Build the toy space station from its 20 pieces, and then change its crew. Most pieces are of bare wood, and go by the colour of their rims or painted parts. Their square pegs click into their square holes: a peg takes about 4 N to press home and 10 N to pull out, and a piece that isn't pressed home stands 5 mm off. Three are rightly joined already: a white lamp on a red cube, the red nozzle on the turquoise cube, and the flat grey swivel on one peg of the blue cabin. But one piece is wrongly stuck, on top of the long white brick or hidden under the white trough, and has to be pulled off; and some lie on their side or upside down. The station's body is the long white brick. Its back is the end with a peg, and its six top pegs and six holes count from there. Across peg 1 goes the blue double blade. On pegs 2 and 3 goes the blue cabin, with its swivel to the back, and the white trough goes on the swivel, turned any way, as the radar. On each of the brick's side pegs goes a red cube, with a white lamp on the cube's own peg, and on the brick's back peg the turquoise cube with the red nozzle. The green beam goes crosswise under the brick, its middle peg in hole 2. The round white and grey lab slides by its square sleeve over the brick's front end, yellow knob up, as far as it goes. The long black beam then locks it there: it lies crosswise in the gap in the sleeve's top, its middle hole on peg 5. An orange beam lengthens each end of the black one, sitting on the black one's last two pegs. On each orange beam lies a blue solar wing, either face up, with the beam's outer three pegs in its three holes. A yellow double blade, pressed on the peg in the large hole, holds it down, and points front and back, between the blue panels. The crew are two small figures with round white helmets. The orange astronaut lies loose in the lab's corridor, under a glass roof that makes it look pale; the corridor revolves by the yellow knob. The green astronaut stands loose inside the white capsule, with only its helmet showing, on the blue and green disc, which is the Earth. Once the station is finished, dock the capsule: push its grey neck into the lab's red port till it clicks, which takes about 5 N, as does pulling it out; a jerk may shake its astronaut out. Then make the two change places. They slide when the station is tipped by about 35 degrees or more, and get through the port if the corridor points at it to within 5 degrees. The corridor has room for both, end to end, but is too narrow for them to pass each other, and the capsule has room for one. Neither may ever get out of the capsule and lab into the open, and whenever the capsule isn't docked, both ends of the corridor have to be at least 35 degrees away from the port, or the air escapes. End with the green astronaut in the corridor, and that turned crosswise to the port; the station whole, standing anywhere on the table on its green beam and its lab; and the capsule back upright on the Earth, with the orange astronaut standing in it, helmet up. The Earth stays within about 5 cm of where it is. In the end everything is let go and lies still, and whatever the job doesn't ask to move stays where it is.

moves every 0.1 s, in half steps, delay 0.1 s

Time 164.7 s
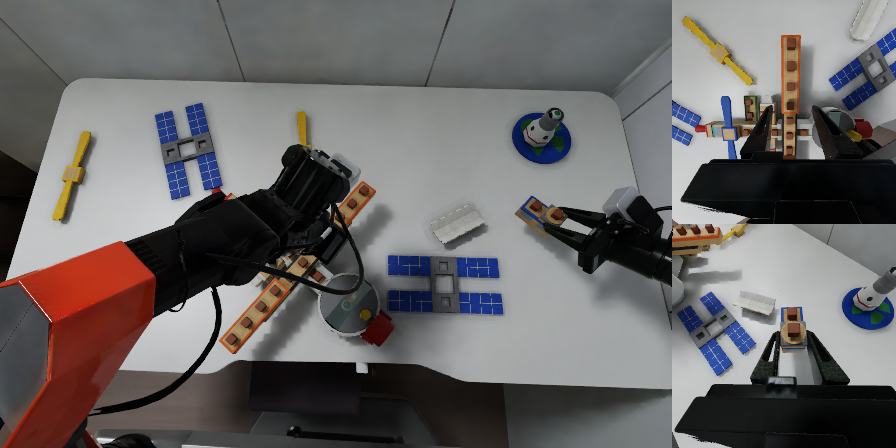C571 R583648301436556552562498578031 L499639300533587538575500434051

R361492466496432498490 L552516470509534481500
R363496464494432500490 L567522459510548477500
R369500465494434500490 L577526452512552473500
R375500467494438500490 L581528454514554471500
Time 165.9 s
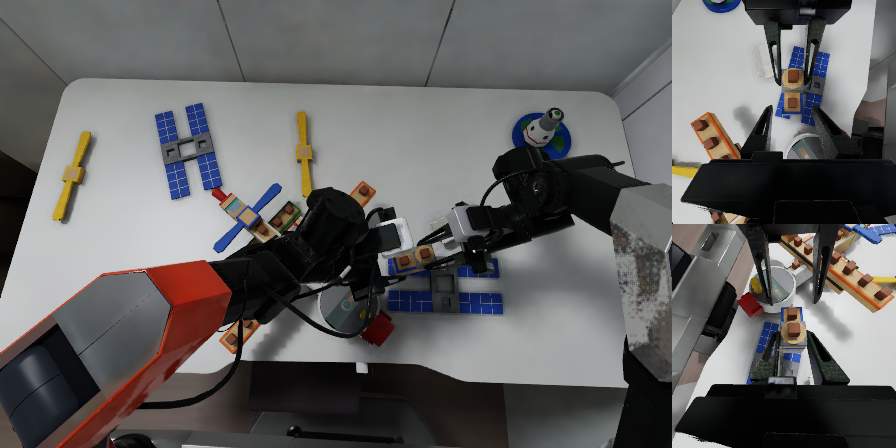C571 R535647287421559483481503598031 L525644286577563515521498402051

L500506498
L500504498
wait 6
L510508503
L518516505
L524524504
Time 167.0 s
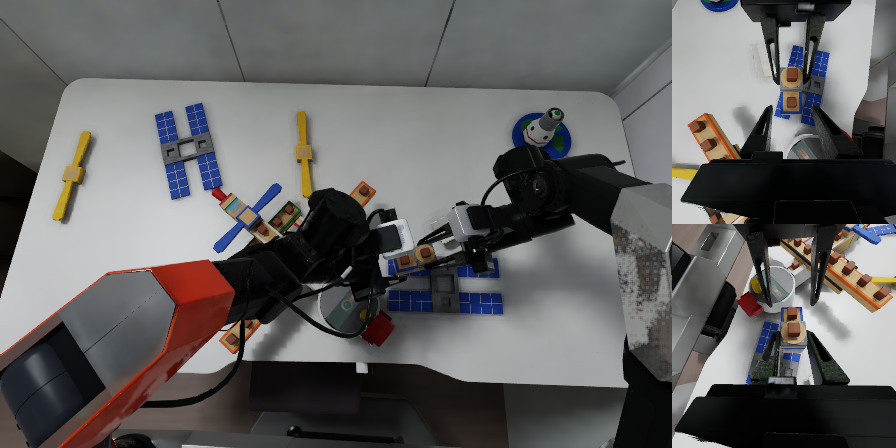C571 R535647287421559483481503598031 L527646285577562514520498402051

L527528506
L525526506
L523522506
L516516505
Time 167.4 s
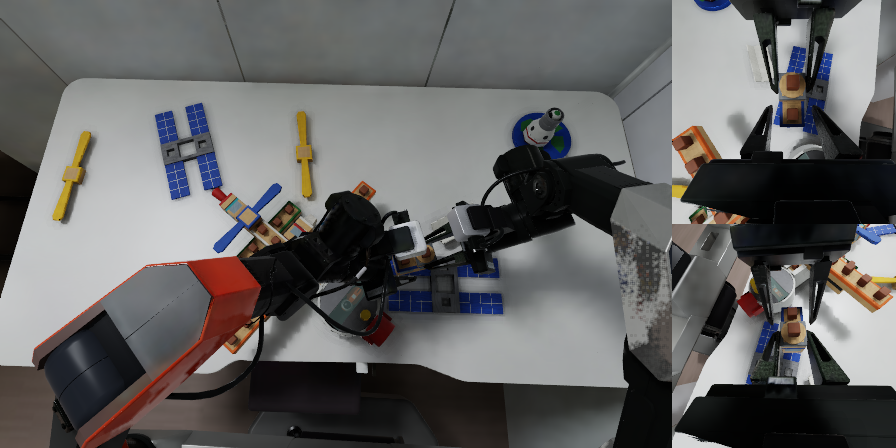C571 R536647287421559483481503598031 L531650286577563514520498402051

L512512503
L508508503
L506504504
L504500504500498500460
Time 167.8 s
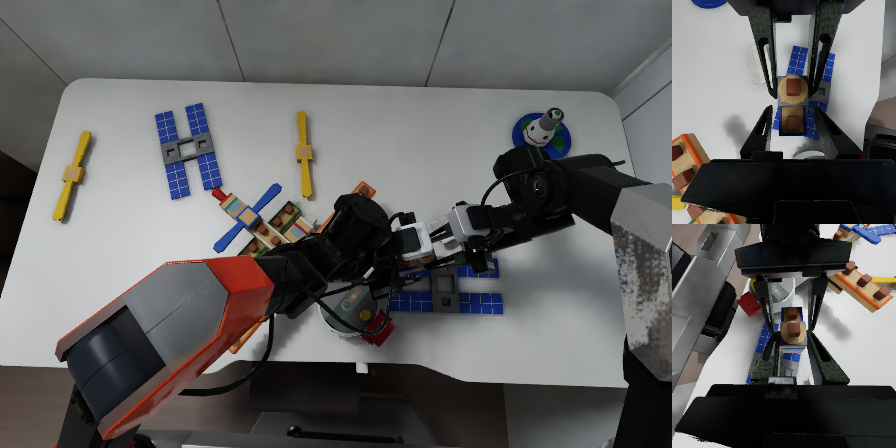C571 R536647287421559483481503598031 L533652287577563514519498402051

L502500502500498500460
L500500500500498500463
L500500500500500500470
L502498500500500500470
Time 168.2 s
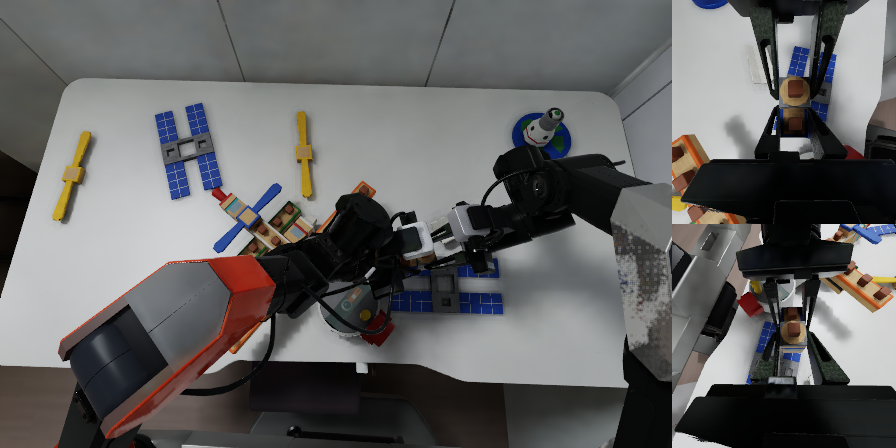C571 R536647287421559483481503598031 L533652287576563515520499402031

L502498500500500500470
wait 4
R500500500500500500515
R498500500500500500515
R500500500500500500513
hold
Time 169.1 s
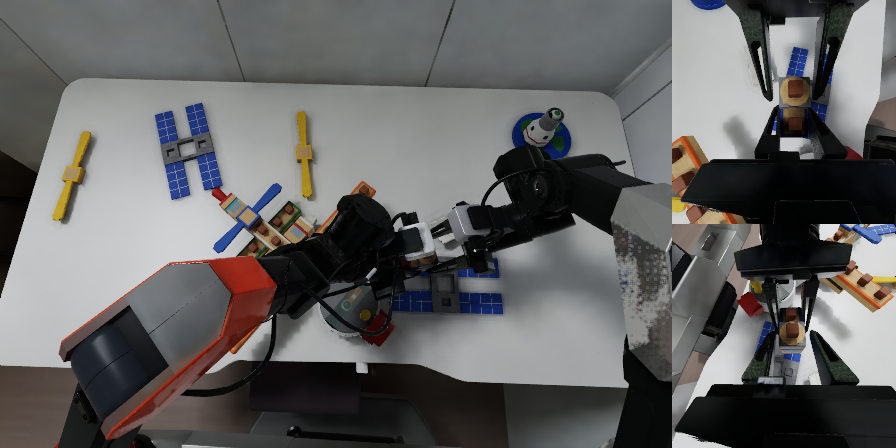C571 R536647287421559483481503598044 L534652286577563514520498402031

L496500502
L496500504
L498502502
R514490503
R529478506
R545468513
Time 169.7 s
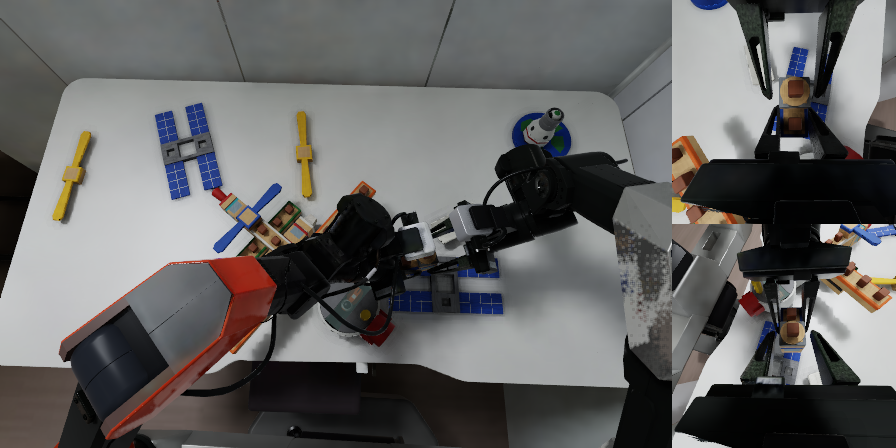C571 R538645287421559483480502598044 L534652287577563514520498402031

R553462516
R549462507 L494484502500486500490
R540462495 L486468505500474500490
R520468478 L472448504498458500490
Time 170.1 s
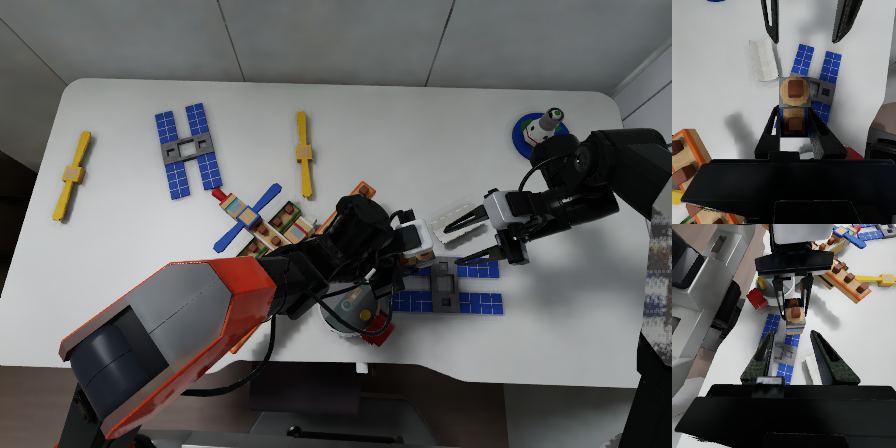C571 R546638288421559483481503598044 L531653288573565521530497405031

R506472471 L464422507502444498490
R498484478 L451416510502436496490
R499494490 L440422506502434496490
L425436511500428500490
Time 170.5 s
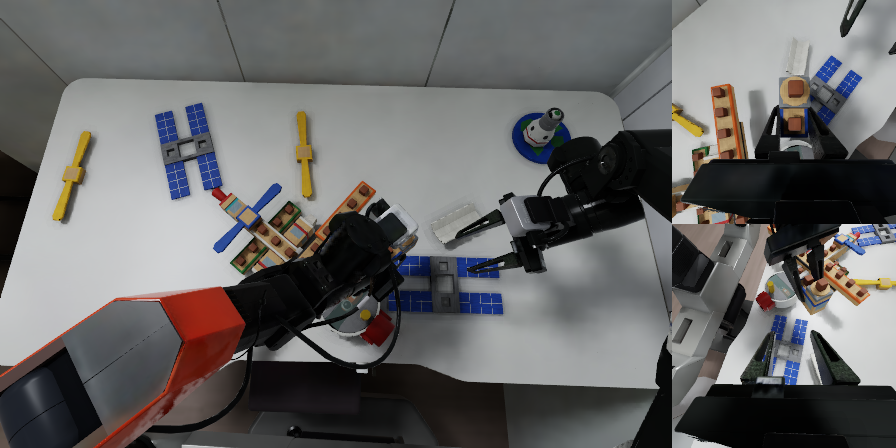C571 R547634285421559484481502598044 L521641292555566551570496429031

R502502496 L419444512498426500490
R502502498 L415452512498426500490
R500502498 L413458516500424500490
L409474519498424502490
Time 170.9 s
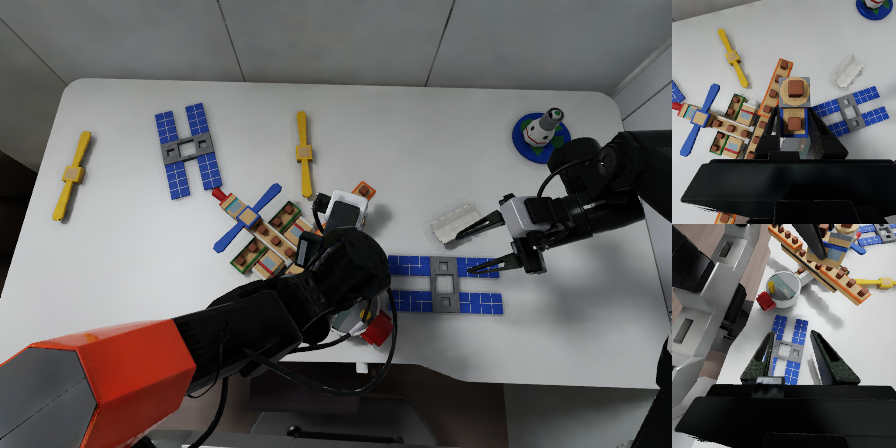C571 R547634285421559483481503598044 L502634295518568571598496479031

L407486519496422502490
L407506521496422504490
L409522523496422506490
L419550518492424507490
